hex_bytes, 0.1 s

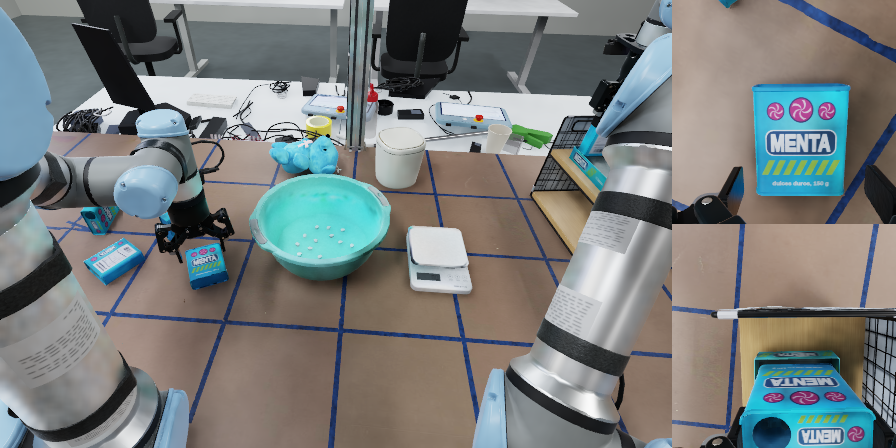R 648 407 807, 0 100 1, 100 0 6, 80. L -285 609 569, 0 100 0, 92 0 38, 87. Camera 674, 1 67 74, 100 -1 0

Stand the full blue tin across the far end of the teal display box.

8047FE82D8008008008BE80080080080080080001B
